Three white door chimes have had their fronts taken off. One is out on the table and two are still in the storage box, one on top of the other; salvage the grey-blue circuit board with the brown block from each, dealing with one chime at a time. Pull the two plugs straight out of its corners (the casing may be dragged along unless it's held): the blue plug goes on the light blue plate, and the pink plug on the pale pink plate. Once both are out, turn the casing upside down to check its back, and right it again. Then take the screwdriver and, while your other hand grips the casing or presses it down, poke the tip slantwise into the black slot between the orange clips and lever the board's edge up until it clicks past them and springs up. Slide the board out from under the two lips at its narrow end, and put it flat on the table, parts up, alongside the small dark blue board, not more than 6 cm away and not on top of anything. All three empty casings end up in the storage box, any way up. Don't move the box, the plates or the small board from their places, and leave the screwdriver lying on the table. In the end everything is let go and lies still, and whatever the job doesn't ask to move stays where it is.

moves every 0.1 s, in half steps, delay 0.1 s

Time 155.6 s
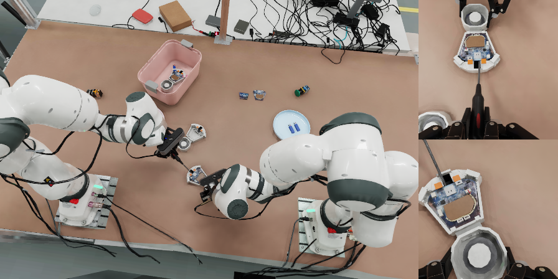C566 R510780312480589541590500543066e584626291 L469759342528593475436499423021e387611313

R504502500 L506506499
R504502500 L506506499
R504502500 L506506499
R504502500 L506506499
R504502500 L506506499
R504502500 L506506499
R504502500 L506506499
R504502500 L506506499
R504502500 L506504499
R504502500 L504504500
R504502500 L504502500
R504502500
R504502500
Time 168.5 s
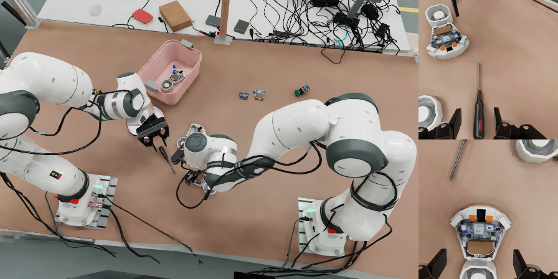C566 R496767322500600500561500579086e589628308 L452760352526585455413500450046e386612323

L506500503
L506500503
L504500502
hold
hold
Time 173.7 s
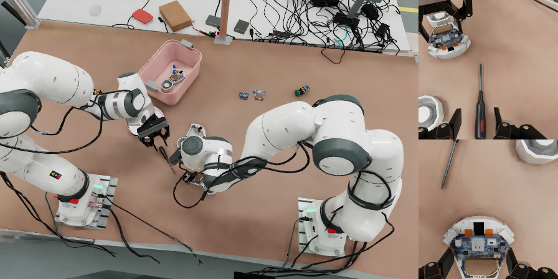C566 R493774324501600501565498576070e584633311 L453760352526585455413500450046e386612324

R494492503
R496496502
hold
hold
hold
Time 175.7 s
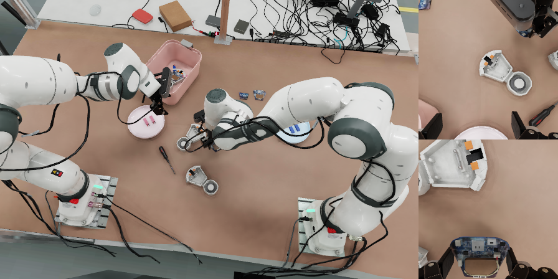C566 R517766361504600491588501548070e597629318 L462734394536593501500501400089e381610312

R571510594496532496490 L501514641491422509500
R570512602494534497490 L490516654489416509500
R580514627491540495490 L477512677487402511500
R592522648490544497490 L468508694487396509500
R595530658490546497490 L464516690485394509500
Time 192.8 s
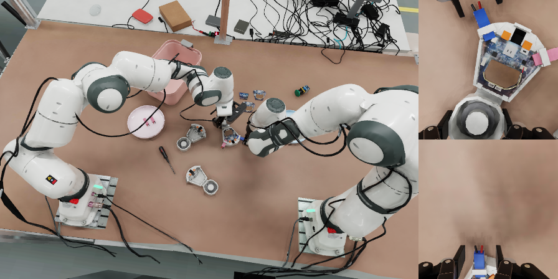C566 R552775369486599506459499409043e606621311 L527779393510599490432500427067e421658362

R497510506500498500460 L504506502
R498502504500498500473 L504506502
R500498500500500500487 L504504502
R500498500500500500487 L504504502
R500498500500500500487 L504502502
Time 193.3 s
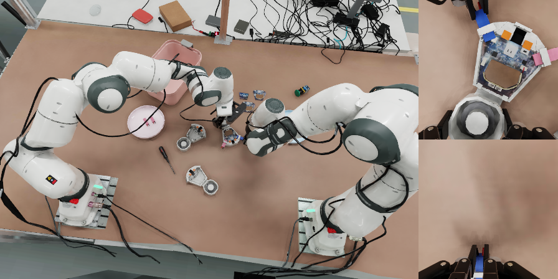C566 R552777370485599506460500408013e605622312 L527779393510599490432500427067e421658363

L504502502
L504502502
L504502502
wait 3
R504498496
R508498495
R517498490
R527498485
R540498480
R554498473
R563498468
R571498463 L498502498
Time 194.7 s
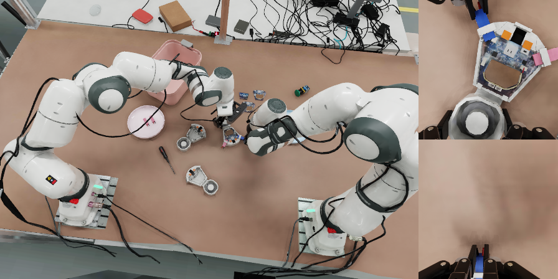C566 R553777370484599506461499408013e606622313 L528779393510599490432500427067e422659362

R567498464 L494502499
R559496466 L492502499
R549496469 L492502499
R540496472 L492502499
R532494475 L492502499
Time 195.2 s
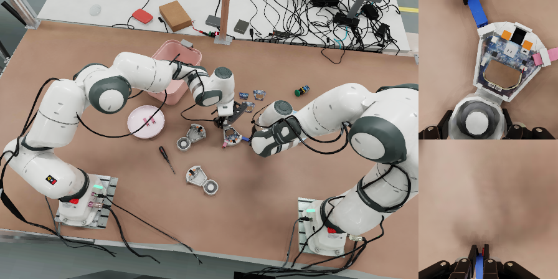C566 R559778368485599506460499408013e608621312 L529779393511599490432500427067e422659362

R522490480 L492502499
R517486484 L492502499
R515484487 L492502499
R511484491 L492502499
R507488493 L492502499
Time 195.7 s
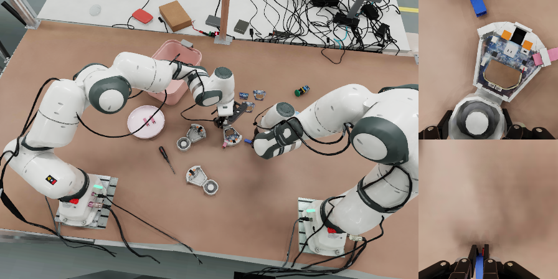C566 R562778366486599505460499408013e609620311 L529779393511599490431500427067e422659362

R504494498 L492502499
L492502499
R498504502 L492502499
R496506502 L492502499
R496506502 L492502499
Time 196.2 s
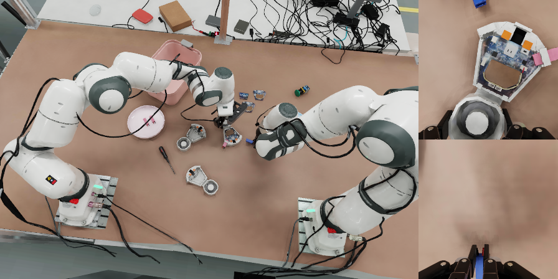C566 R563776365485599506460500408013e610619309 L529779393511599490431500427067e422659362

R496506502 L492502499
R496506502 L492502499
R496506502 L492502499
R496506502 L492502499
R496506502 L492502499
R496506502 L492502499
R496506502 L492502499
R496506502 L492502499
R496504502 L492502499
R496502504 L492502499
R496502504 L492502499
L492502499
L492502499
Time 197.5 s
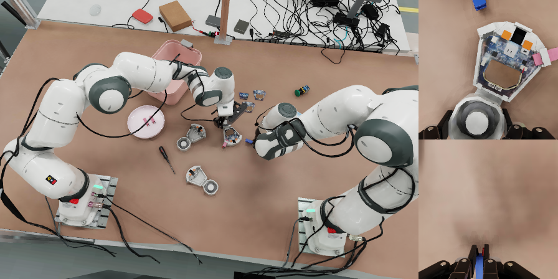C566 R562777365485599506460500408013e610619310 L529779393511599490431500427067e422659362

L492502499
L492502499
L492502499
R504488500 L492502499500500502520
R506478499500498500490 L492502499500500502519
R518462502500482500490 L492502499500500502520
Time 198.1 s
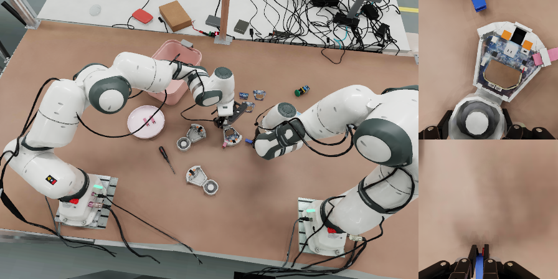C566 R562777365485599506460500408013e610619310 L529779393511599491431500427067e422659362

R529448505500468500490 L496500500500500500513
R547440514500444500490 L500480502
R560436520500424500490 L502464504
R571446527500404500490 L504440500508510501500
R575460531500392502490 L505418493513518507500
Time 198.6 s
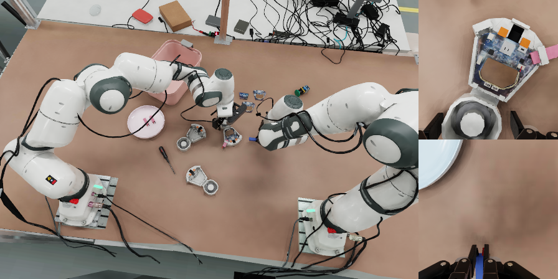C566 R568772368485599501491499400013e615617308 L528781393509599490431499428086e422659362

R575472533500384502490 L511408471519544512500
R573482533500382500490 L519406450523566514500
R574486535500380500490 L527424419527592511500
R576490537502378498490 L529444399527608510500
R578494541500378496490 L509462387523618508500
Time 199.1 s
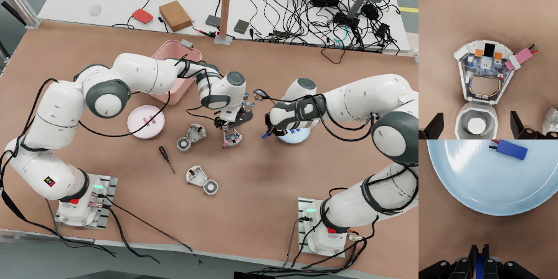C566 R582768375486599490563501422013e621616308 L532769385501600501410502456086e425654356

R578500543500378496490 L485474383521622506500
R578506543500380496490 L456476398516616502460
R579510545500380496490 L439474411514606499460
R572518539497394494490 L432472436512582499460
R563522534497406494490 L431472454510562497476
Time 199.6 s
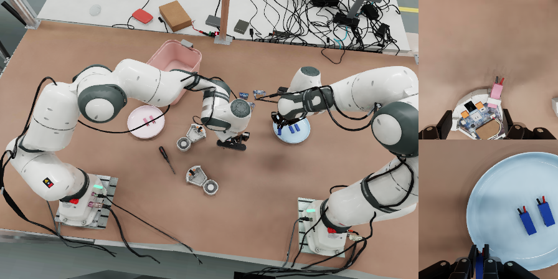C566 R595767383497599486600502490013e623618313 L533768365504599512403500526061e425648351

R549532526497432494490 L445474475506538497491
R538538519498452496490 L460476486504522498500
R527540511500472496490 L471478493502512498500
R519540510502484496490 L482480496502508498500
R515534509502492496490 L484480496500508498500
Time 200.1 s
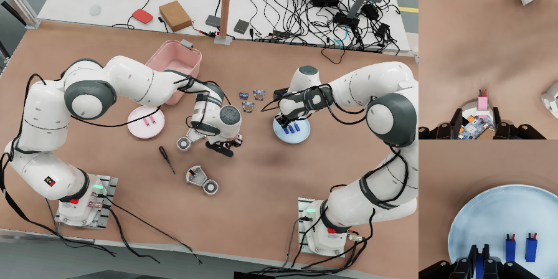C566 R601773386502599484596502527013e624621319 L528767362506599514410499544044e420642350

R513526509502496496490 L485480495500506498500
R513518509502496496490 L484482496
R513510511502496496490 L486486497
R515506509503496494490 L490492497
R515502509503498494490 L496498496
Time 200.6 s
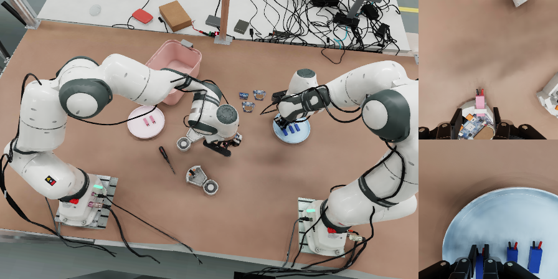C566 R601777386502599484596503529013e624623322 L526765361507599514411500546044e419640350

R515502509504498496490 L502502496
R513502507 L504504496
R513502507 L506504497
R511502505 L506504497
R506502501502500496515 L506504497
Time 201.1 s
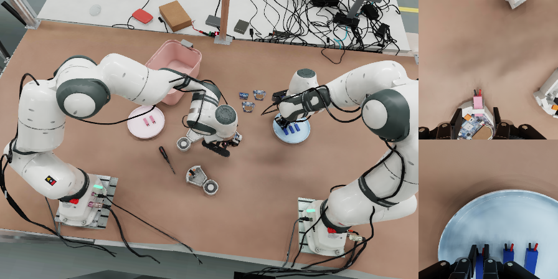C566 R602777387504599485595501530013e624623323 L525764361507599515412500547044e418639349

R502502500500502498515 L506504497
R498500498500502498515 L506504499
R496500498500502500507 L506504499
L506504499
L506504499
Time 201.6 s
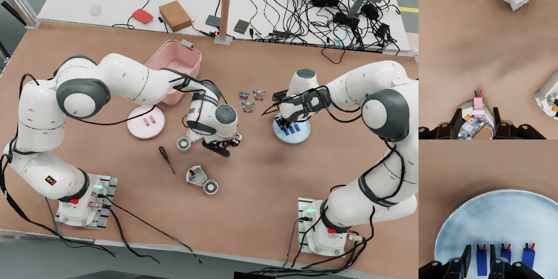C566 R603778387505599485595500530028e624623323 L525764361507599514411500546044e418639349

L506504501
L506504501
L506504501
L506504501
L506502499
L504502500
hold
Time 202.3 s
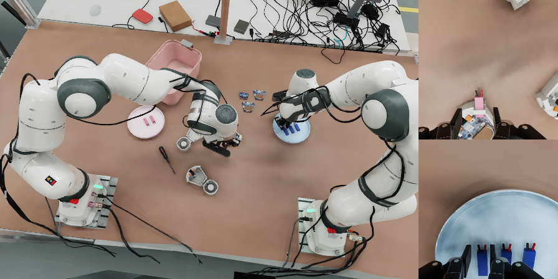C566 R603778387505599485595500530028e624623323 L526764361507599513411500546044e418639349

R500488500
R500478498
R491456491504490502500
R482436482507482505500
R460422460515460511500
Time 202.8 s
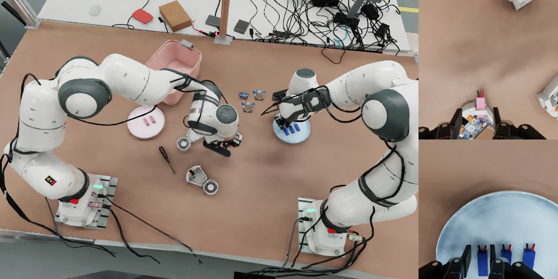C566 R602777388505599486595500531028e624622321 L526765361508599513411501547044e418640349

R441416433522442516500
R421430409528422523500
R411446392533406527500
R410464394531396527500
R412476402527390526500
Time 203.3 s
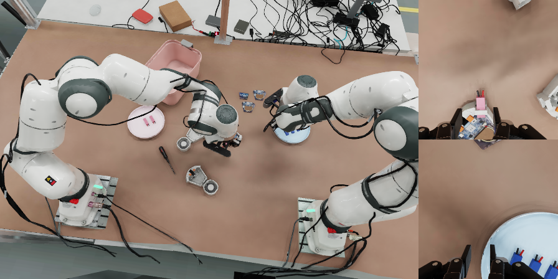C566 R586767380493600500573505568028e622616309 L526765361508599513411501546044e418640349

R410482424520384524500
R404484445516380525500
R394486466512374525500
R384486483508368525500
R372488504500366526500
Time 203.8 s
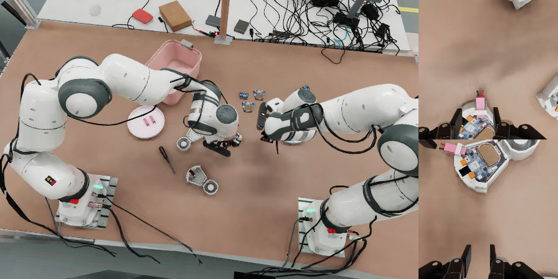C566 R570766368477597500512503599028e619615303 L526765361508599513411501546044e418640349

R368496525494372525500
R374504550490378523540
R382512565488378521540
R386516585484380518540
R389516603481380516540
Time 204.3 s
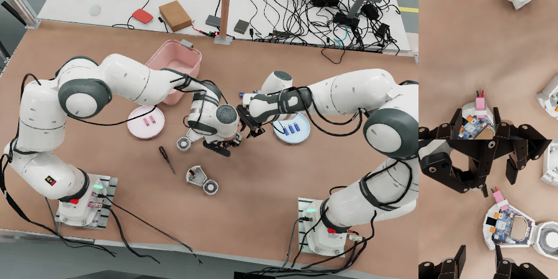C566 R550762370475595480442502581041e617619314 L526765361507599513411501546044e418640349

R396516608481392514534
R402516608483402514521
R422514588485426511509
R440510568489444507500
R464504544492464505500
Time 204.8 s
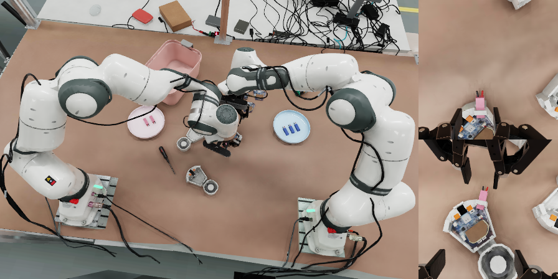C566 R532765388491590458403502525088e609641339 L526765361507599513411500546044e418640349

R480496526496478504500
R493490515496488504500
R503486508498490502500
R507484505498492502500
R504486504498492502500
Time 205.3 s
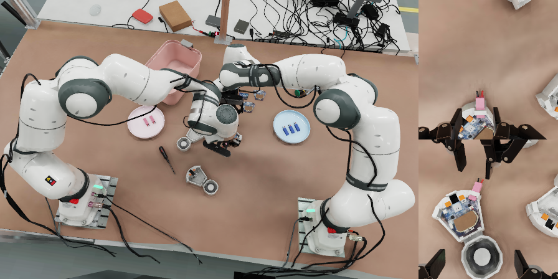C566 R528766392494589456401501515088e605650344 L526765361507599513411500546044e418640349

R502488502498494502500
R502492502
hold
hold
hold
